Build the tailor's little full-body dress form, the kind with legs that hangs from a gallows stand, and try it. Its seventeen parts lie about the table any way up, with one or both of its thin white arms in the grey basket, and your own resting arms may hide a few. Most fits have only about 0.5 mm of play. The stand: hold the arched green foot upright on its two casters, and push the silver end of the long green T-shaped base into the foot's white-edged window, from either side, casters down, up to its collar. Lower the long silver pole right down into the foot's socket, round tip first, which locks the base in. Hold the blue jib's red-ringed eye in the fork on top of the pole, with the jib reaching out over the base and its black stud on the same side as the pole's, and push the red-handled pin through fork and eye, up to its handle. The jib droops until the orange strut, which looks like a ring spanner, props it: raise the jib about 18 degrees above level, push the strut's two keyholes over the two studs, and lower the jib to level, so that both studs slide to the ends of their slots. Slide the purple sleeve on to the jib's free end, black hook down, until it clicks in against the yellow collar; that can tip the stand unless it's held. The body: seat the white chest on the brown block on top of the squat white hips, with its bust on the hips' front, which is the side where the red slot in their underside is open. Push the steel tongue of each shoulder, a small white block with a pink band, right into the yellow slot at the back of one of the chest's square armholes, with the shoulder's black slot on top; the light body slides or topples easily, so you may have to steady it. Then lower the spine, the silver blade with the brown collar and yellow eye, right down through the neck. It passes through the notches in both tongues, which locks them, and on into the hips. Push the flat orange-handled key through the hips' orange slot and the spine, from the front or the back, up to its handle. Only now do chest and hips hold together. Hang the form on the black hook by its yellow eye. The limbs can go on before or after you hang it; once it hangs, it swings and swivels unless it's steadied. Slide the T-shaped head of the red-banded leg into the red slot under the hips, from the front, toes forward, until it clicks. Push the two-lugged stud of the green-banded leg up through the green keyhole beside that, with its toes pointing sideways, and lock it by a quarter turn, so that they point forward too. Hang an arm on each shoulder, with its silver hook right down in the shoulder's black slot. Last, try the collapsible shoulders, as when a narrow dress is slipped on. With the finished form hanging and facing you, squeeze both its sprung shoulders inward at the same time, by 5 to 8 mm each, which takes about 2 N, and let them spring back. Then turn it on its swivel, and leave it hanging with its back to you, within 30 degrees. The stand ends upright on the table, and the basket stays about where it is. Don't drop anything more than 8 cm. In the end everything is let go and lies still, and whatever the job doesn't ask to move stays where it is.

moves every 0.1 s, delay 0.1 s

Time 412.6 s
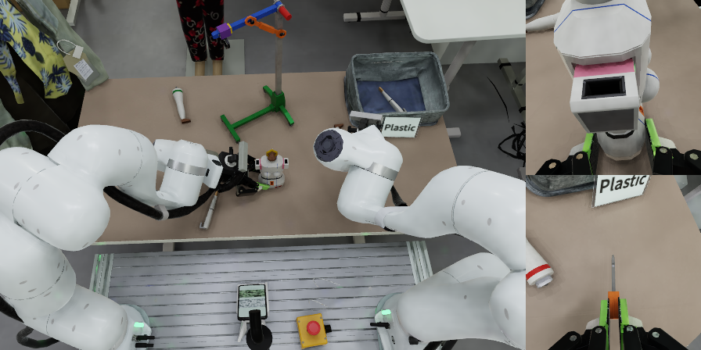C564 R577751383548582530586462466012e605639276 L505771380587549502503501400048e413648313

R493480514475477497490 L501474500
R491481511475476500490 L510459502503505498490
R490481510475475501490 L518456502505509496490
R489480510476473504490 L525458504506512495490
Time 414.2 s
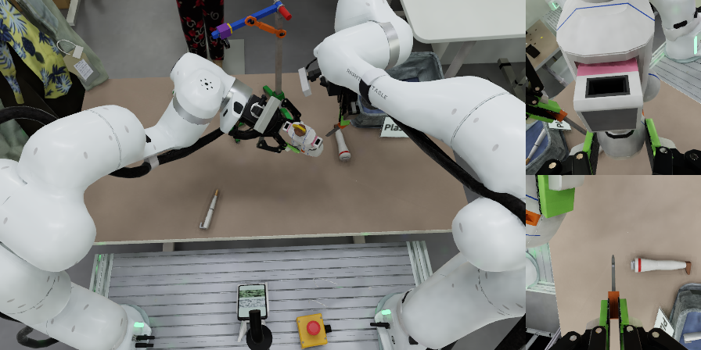C564 R553715395500597477477522595012e598640301 L527716378584544468450536421048e411645305

R482477504495469518490
R484476503497469518490
R485476503498470518490 L500498501
R486480501499474516490
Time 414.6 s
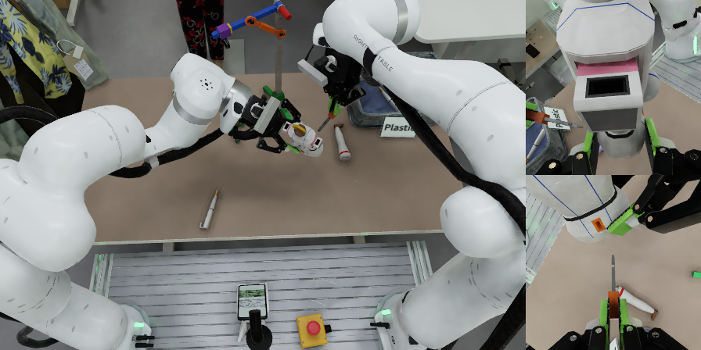C564 R544705397486594469430513571012e595641305 L527716378584544468450536421048e411645306

R490483500500478513490
R490494494500488507490
R490502488499497502490
R494506491
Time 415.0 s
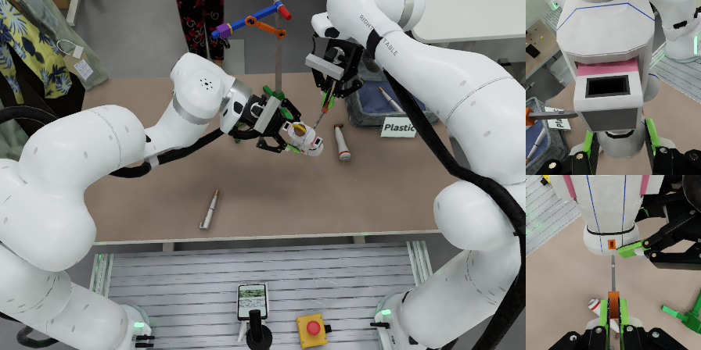C564 R540701394481592465416503555012e594641307 L527716378584544468451536421048e411645306

R499503497
R502501500
R501501500
hold
